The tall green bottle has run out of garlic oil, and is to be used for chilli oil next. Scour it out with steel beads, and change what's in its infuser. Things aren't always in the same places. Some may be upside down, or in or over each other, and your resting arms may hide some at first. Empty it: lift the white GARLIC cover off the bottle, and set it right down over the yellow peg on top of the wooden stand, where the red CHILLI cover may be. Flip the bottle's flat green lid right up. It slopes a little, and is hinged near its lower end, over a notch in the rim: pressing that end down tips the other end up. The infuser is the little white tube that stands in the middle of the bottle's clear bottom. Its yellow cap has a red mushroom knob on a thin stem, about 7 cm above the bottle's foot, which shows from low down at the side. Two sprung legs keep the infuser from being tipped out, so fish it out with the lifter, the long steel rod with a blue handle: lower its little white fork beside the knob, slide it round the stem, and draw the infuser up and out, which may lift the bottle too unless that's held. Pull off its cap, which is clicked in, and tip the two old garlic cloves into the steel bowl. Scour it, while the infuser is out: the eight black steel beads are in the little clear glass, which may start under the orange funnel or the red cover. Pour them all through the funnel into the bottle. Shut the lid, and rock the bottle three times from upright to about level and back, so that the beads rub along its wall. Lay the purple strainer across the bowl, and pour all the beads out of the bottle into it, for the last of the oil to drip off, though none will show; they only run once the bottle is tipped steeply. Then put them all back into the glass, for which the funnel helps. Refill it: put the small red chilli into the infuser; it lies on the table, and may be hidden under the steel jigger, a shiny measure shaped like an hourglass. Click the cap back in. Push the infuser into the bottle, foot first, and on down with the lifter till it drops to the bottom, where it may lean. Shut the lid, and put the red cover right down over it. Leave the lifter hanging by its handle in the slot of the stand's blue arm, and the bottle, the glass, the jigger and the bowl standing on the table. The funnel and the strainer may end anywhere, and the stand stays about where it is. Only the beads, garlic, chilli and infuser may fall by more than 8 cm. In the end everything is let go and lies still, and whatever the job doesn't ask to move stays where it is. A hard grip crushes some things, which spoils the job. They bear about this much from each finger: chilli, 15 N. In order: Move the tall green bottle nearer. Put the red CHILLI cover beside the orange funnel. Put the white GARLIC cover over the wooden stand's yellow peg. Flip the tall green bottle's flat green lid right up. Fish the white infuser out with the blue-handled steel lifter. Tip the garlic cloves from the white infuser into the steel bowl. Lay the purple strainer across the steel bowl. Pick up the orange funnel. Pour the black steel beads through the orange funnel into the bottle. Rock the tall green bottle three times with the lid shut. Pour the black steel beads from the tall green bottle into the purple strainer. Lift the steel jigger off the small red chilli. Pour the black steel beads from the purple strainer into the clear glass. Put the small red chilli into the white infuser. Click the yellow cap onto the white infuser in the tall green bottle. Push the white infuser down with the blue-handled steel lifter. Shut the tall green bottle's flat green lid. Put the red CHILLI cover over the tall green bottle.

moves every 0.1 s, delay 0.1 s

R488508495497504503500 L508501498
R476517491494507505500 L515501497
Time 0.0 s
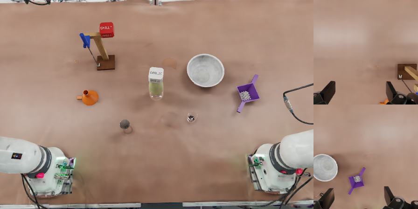C570 R632645411498600491600502502085e630598301 L366683431493600500600507505085e369606312

R465524486492511508500 L522502495
R468520488493509507500 L521502495
R467521486492510507500 L523501494500499499500
R464521485492511508500 L523501494
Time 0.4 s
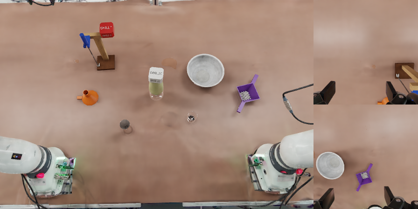C570 R624652408491598484600508494085e630598301 L371684431493600500600507503085e370606312

R460523482491513509500 L525500493
R467518485493511507500 L521500493
R467519485493511507500 L522500493
R464520485493512507500 L523500492501498499500
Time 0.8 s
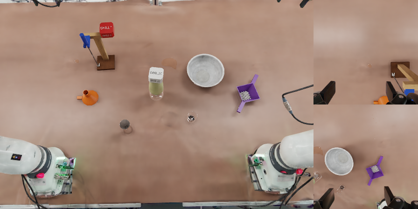C570 R615659404482596477598514484085e629598301 L377685430494600499600506503085e371606312

R459523484492513508500 L525499491
R467518487494511507500 L521499492
R466519486494511507500 L522498492
R465519485493512508500 L523498491
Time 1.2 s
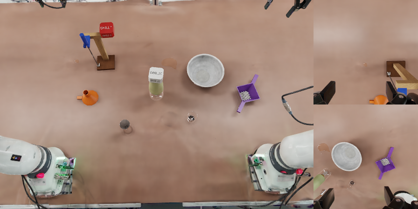C570 R605665400474592472595519473085e629598301 L383686429494600499600506504085e373606312

R460521483492514508500 L526498490502498498500
R468516486494511507500 L521497491502498498500
R466517485494511507500 L522497490501498498500
R464518484493512507500 L523497490
